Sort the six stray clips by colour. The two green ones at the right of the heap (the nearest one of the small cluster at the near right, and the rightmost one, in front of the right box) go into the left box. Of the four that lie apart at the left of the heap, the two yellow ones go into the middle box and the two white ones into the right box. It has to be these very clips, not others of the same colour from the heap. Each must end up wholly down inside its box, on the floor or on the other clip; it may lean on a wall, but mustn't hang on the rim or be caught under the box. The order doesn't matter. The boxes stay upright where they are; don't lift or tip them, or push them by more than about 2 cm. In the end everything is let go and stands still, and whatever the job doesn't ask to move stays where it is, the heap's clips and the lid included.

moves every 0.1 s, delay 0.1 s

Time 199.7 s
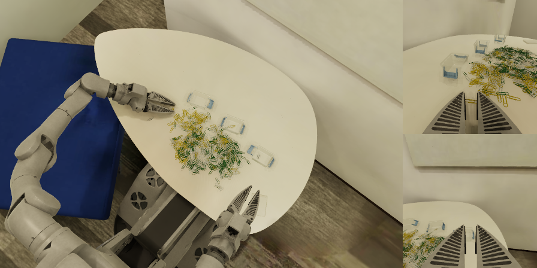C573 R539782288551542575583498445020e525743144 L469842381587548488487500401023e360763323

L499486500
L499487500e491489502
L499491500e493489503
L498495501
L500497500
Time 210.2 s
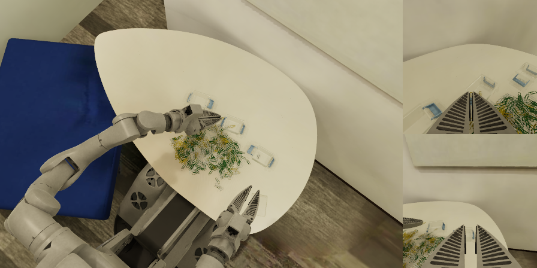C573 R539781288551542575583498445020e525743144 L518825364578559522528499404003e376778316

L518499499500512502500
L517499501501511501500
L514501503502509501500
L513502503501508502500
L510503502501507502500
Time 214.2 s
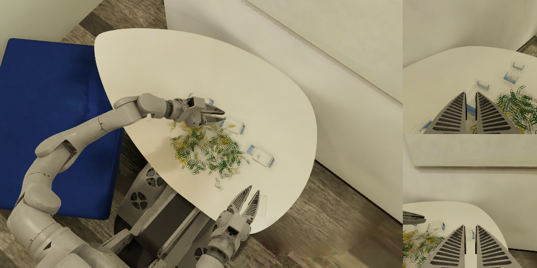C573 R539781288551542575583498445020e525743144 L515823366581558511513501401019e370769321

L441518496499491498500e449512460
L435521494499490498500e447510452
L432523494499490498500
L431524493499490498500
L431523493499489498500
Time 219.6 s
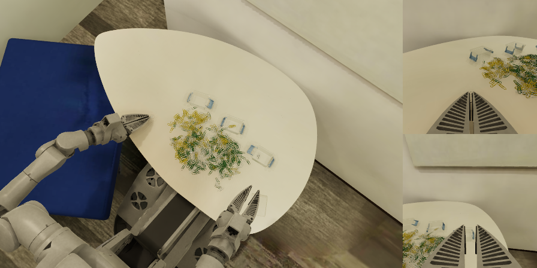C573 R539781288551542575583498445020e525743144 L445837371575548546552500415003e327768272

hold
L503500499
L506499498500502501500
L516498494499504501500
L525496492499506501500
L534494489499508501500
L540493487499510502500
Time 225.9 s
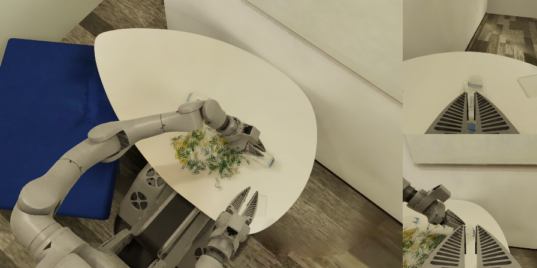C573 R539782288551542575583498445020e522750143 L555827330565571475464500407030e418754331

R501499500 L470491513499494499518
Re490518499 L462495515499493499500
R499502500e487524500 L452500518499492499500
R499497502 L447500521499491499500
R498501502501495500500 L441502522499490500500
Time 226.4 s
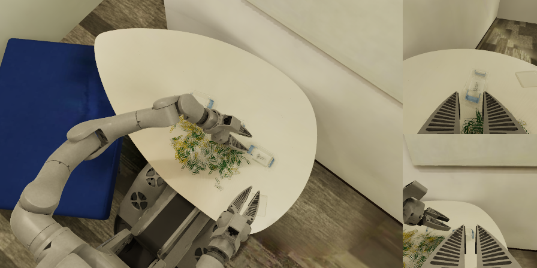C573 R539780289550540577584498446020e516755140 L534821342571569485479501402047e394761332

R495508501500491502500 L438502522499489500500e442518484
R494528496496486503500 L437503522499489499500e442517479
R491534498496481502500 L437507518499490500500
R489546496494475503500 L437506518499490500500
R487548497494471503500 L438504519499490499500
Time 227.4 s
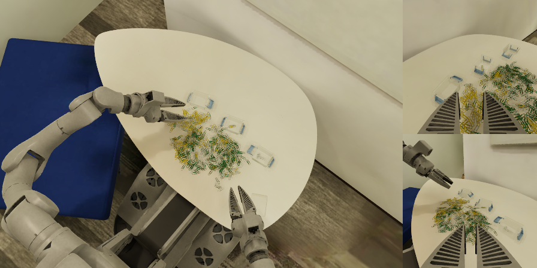C573 R524809293472549582595501532020e522748142 L473816373575564517520501402047e346765309

R504513504499489498500e517505520 L442503515498490499500
R506503508500492499500 L444502515498490498500
R506503508500493499500 L445501517499490498500
R505504508500492498500e505525517 L449502516499491498500
R505501512501490498500e496546520 L454502516499492499500
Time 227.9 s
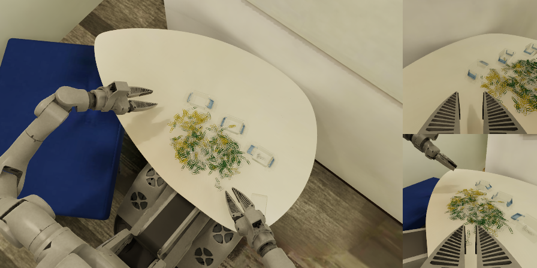C573 R523816292460553575588499548020e530749152 L447814384573562529537500407047e334764296

R498507514501488501500 L468502510500495499500
R495509517501485501500 L481501505500497499500
R493510520501482500500 L491501502
R490511522501480500500 L497500500
R487510523501480500500
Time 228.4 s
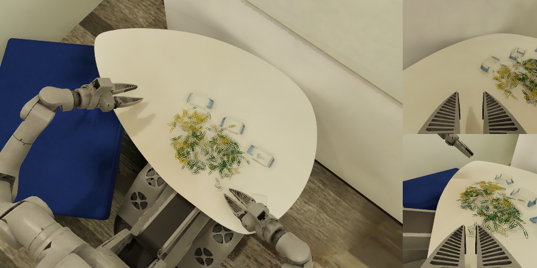C573 R521827292440556557569500572020e530767170 L438815387572561533542499409047e331764290

R485510524501480500500
R485508523501481500500
R485506522502483500500e519485554
R493498522502488499500
R500494523502491498500
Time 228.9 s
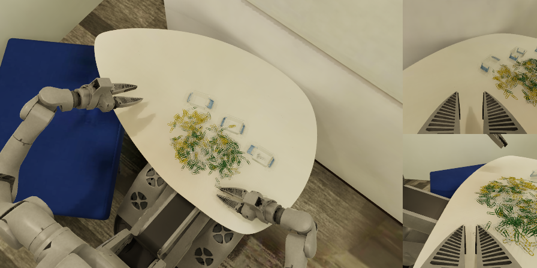C573 R516836295426557537545501589020e535771193 L438815387572561533542499409047e331764290

R494496517501493499500
R497492516502495499500
R492495511
R493495510
R492497508
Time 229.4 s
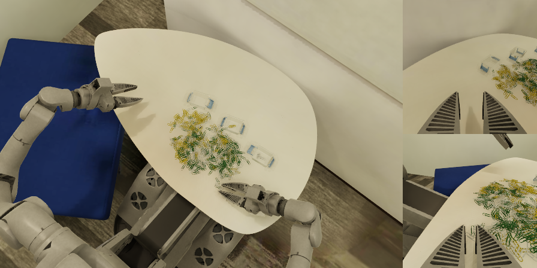C573 R516836298425557533539498592020e538766201 L438815387572561533542499409047e331764290

R491498507
R491498507
R494498505
R496499503
R497499502
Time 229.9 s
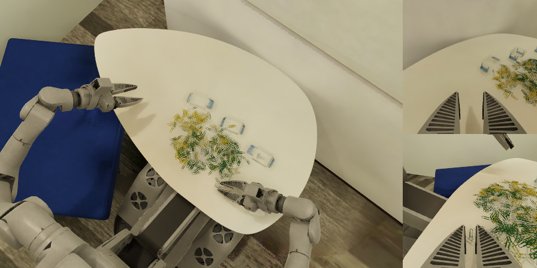C573 R514835299424557532538499592020e538766202 L438815387572561533542499409047e331764290

hold
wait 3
R500502500
R500503500
R501505500
R500505500e503494504
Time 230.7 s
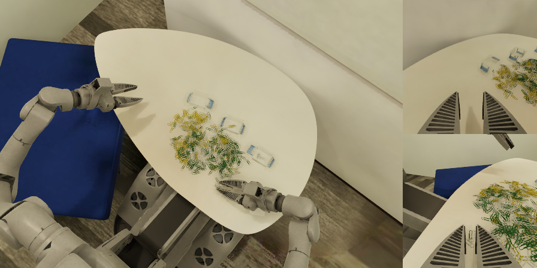C573 R514836300424557532538499592020e538766203 L438815387572561533542499409047e331764290

R500504499e505492504
R506498504
R505501502501499499500
R502504501
R501504500
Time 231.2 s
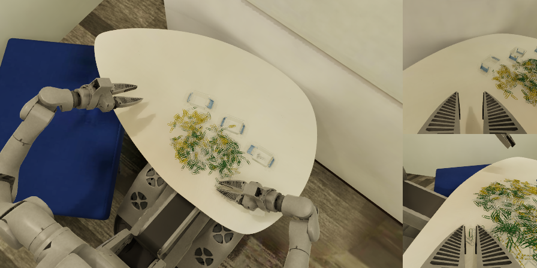C573 R514838300424556531537499593020e539764205 L438815387572561533542500409047e331764290

R501504499e504493503
R500504498e505492503
R505498506
R503500503
R501502501
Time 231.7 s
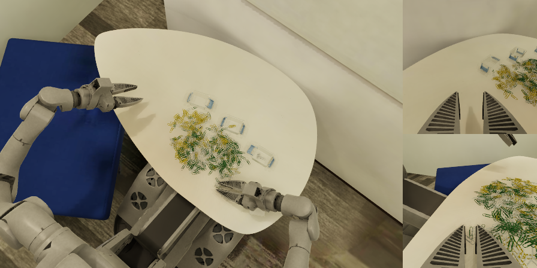C573 R514839300424557531537499593020e540763206 L438815387572561533542500409047e331764290

R501503500
R500503499e503495503
R500504498e504493503
R500500500500500500500
hold
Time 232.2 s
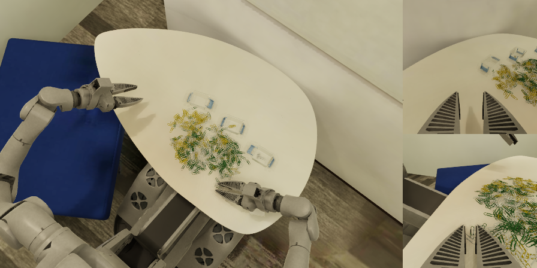C573 R513840299423556530537500593020e540762207 L438815387572561533542500409047e331764290

hold
hold
R502501500
R501502500
R501502500
hold
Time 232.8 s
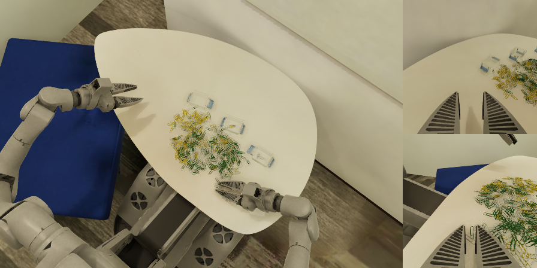C573 R513840300423556530537500593020e540762207 L438815387572561533542500409047e331764290

hold
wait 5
R500502499500500500487
R500502499500500500487
R499502499
R499501499
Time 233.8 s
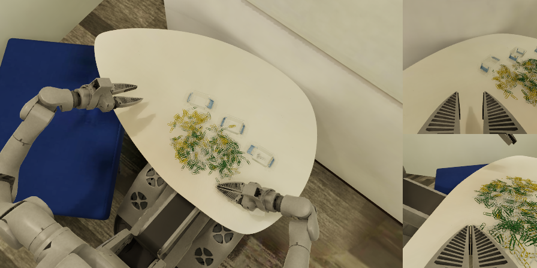C573 R513841300423556531537500593003e540762207 L438815387572561533542500409047e331764290

hold
R499501499
R499501499
hold
R499501499
hold
R499501499
R499501499
R499498499
R499495499
R500491499
R502487500
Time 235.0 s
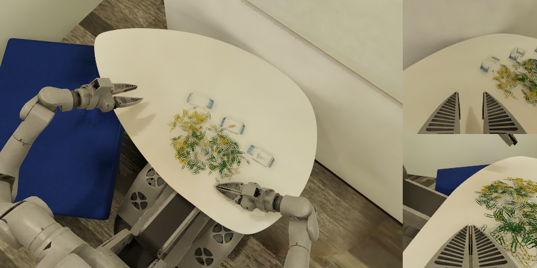C573 R513839299423556530537501593003e541761206 L438815387572561533542500409047e331764290

R502489500
R503492500e507487498
R502497500e505490500
R504493505
R501496503
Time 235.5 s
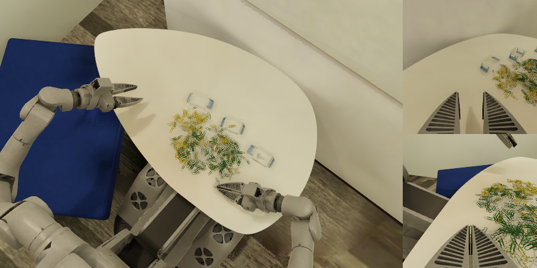C573 R513836299423556530537501593003e543757205 L438815387572561533542500409047e331764290

R500498502
R500498501
R500498501
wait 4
R500499503501502499500
R499499507501504499500
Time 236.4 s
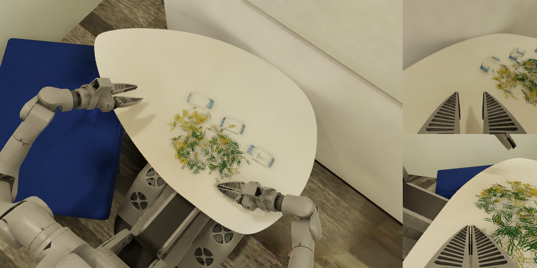C573 R513835301424556533539499592003e544756204 L438815387572561533542500409047e331764290

R498499513500505498500
R497499519499506498500
R495496529498508498500
R494496536498509497500
R492494543498511497500
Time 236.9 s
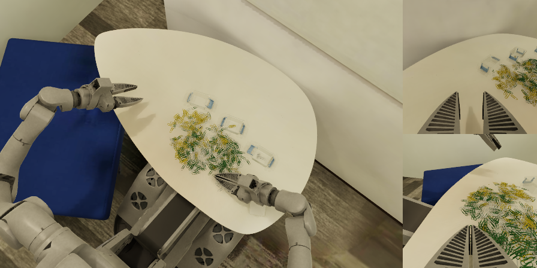C573 R511833316431559543552499585003e545753204 L438815387572561533542500409047e331764290

R490493546498512497500
R489492548498512497500
R489492549498512497500
R488490550498512497500
R488490550498512497500
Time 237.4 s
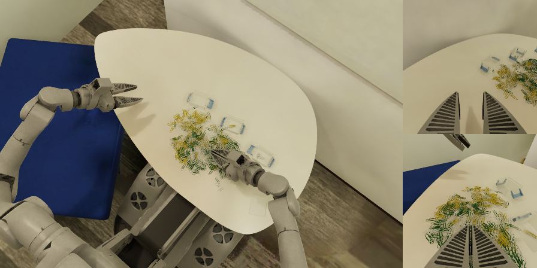C573 R507830340446564555571499571003e545750213 L438815387572561533542500409047e331764290

R488490549497511498500
R487490548497511498500
R489491548498511498500e485505533
R489492545498511498500e482507534
R488499539497510499500
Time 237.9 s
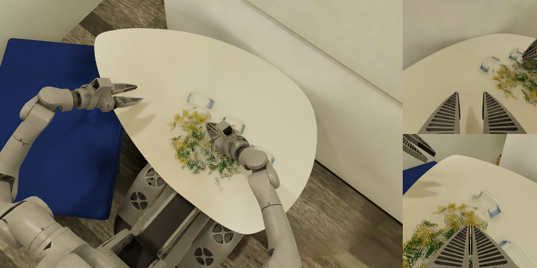C573 R504825363460567562583498556003e540750227 L438815387572561533542500409047e331764290

R487498537497509499500
R489496536497509499500
R489495533497508499500
R491496530498507499500
R492498528499507499500
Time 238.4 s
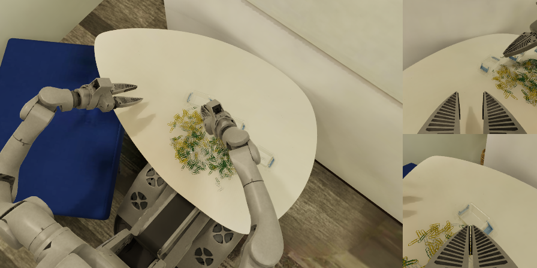C573 R500825380471571564591499542003e530750242 L438815387572561533542500409047e331764290

R493500524499506499500
R492502519499504500500
R493503514499503500500
R495503511499503500500
R496503507
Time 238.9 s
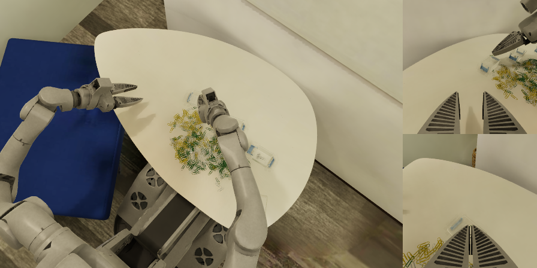C573 R499825389477572565594498535003e522750251 L438815387572561533542500409047e331764290

R497502504
R497501501
R497501500
R498501500
R498501500
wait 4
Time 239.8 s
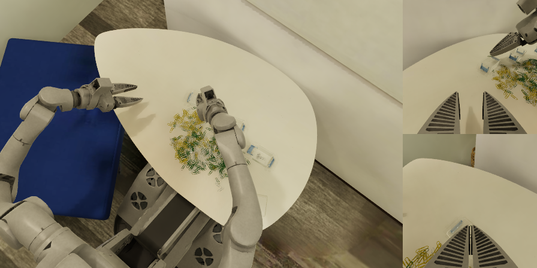C573 R498826390477572565594499535003e519751252 L438815387572561533542500409047e331764290

R500504500
R500509500
R499512500
R499515499
R499513499
R499509499
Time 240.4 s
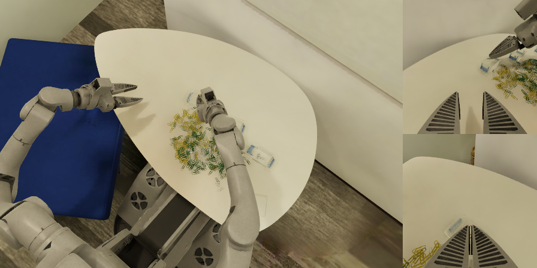C573 R498830390477572565594499534003e517752253 L438815387572561533542500409047e331764290

R499505499499500500510
R500503498499500500510
R500502498500500500506
R500502498
R501502499
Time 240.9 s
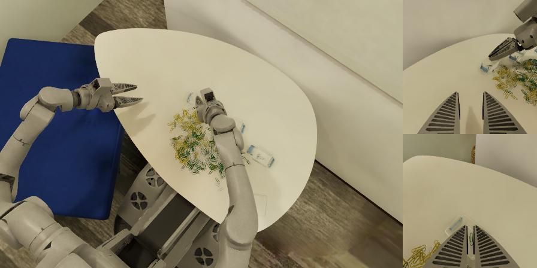C573 R498831390477572565594499534011e517753253 L438815387572561533542500409047e331764290

hold
R500498500
R500493500
R502486498
R505481496
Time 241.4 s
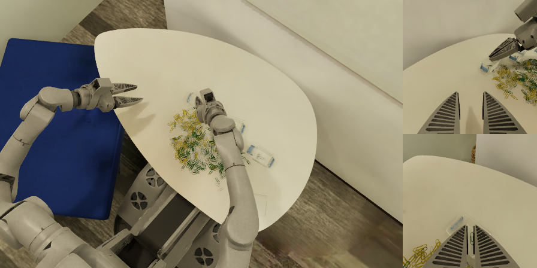C573 R497830389477573565594499535011e519753251 L438815387572561533542500409047e331764290

R510480491501500500509
R515483486502500500509
R521489479503500501505
R523493475503499501500
R527497469504499501500
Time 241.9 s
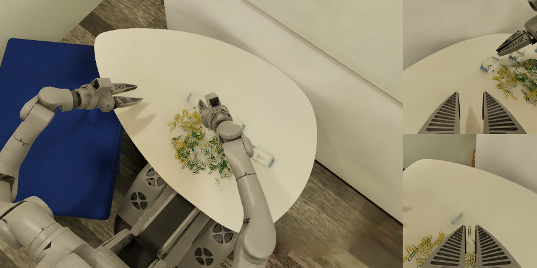C573 R504823379475570567593499536018e531752238 L438815387572561533542500409047e331764290

R528498465504499502500e527511455
R532500459504499502500e525511449
R533502456504499502500
R536501454505499502500
R538499452505499502500
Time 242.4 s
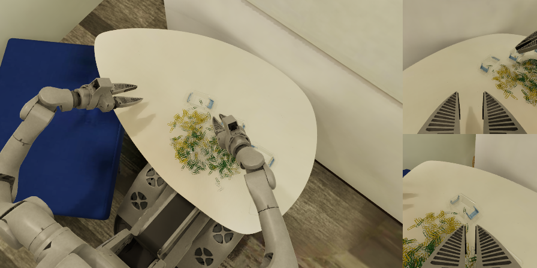C573 R519822358470563572592499539018e542754214 L438815387572561533542500409047e331764290

R540501448505499502500
R540503446505499502500
R540505445505499502500e500503445
R540504445505499502500e496503449
R536510447504499503500
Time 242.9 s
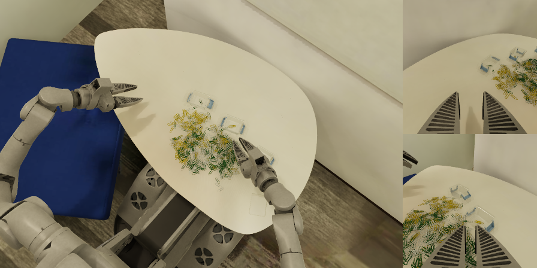C573 R535822335466555576591499542018e545754191 L438815387572561533542500409047e331764290

R536512451504499502500
R530516463503499501500
R523522471502499500500
R513524481
R506525488501500501500
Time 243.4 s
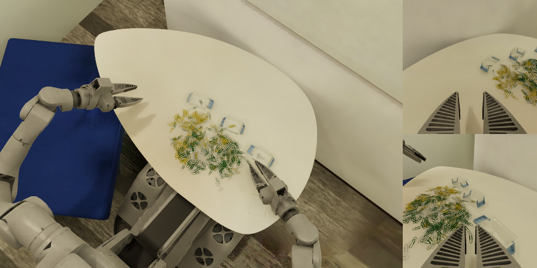C573 R548830317463550578590498543018e542756180 L438815387572561533542500409047e331764290

R502517494e494513503
R500512496
R499505498
hold
hold
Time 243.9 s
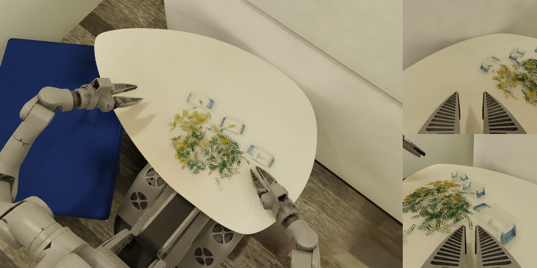C573 R548836316463549579590500543018e540760181 L438815387572561533542500409047e331764290

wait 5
R498502504
R496504507500499500500
R495505509
R495505509
R496505510
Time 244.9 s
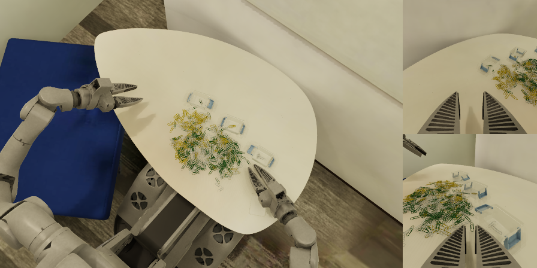C573 R546837318462549578590499544018e540762184 L438815387572561533542500409047e331764290

R497506510
R497506509
R497507509
R499507505
R500506501
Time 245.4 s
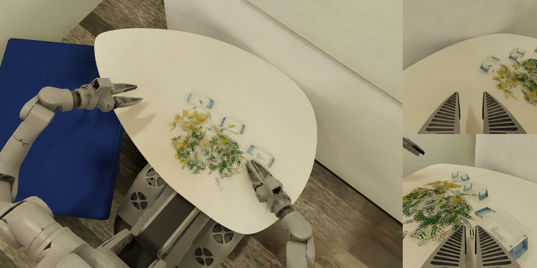C573 R544839323462549579590499544018e539764187 L438815387572561533542500409047e331764290

R501506499
R500506499
R499505499
R499505499
R499504499
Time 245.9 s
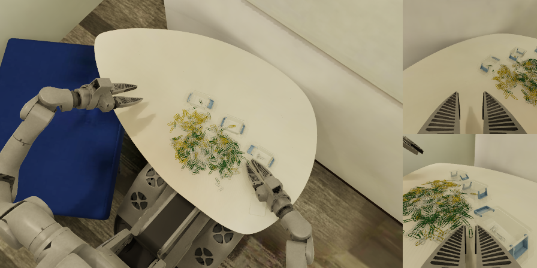C573 R545840323462549579590499544018e539764188 L438815387572561533542500409047e331764290

R498504498
R498504498
R498503498
hold
hold
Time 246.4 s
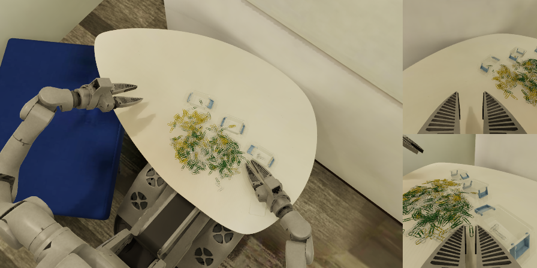C573 R544841323462549578590499544018e539765188 L438815387572561533542500409047e331764290

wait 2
R501501500
R501502500
R501502500500499500488
R501502500500499500488
R502502500
R502501500
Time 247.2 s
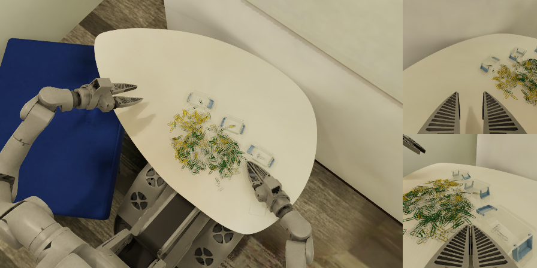C573 R544841323461549578589499545003e539765188 L438815387572561533542500409047e331764290

R503501500
R503501500
R502501500
R502501500
R502501500
R502501499
R502501499
R502501500
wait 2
R502499500499501499516
R502497500499501499516
R499499499500500500510
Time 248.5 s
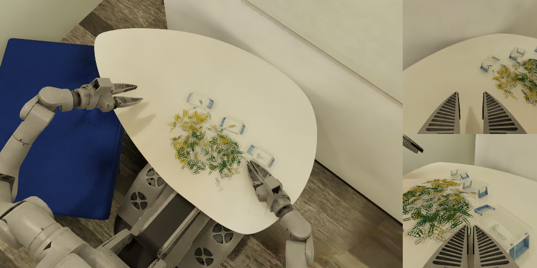C573 R545841323462550578590499544017e539765188 L438815387572561533542500409047e331764290

R499501500
hold
R498502500
R498502500500499501488
R497502500500499501488
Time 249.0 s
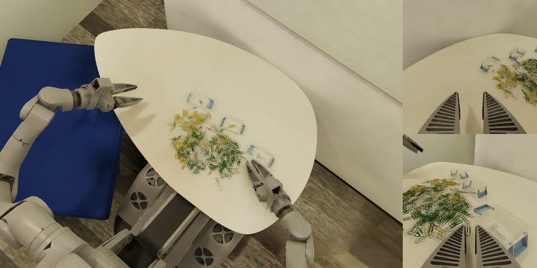C573 R545841322462549578589499545012e539764188 L438815387572561533542500409047e331764290

R500502500500500500495
hold
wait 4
R500498500
R500495500
R505491489
